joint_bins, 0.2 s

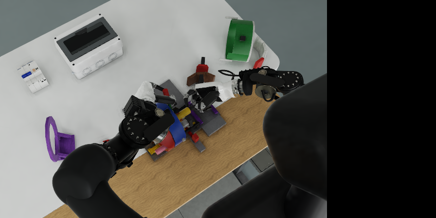R joints 32 -20 34 48 -35 28 -1, 415 -81 99, -5 94 35, 95 15 -28, 3, tips -108 122 149, -121 154 165, -106 114 121, -122 112 104, -143 110 95. L joints -89 9 19 -80 6 29 24, 445 -29 204, 3 -90 -44, 92 19 -33, 26, tips 48 113 187, 51 175 197, 52 125 145, 71 130 131, 93 133 126. Camera 27 244 1173, 36 -22 -91, -52 -85 0

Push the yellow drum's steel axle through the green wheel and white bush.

128 128 128 129 128 127 128 11 128 128 128 128 128 128 128 128 128 128 128 128 128 128 128 128 128 128 128 128 128 128 85 128 128 128 128 128 128 128 128 128 128 128 128 128 128 128
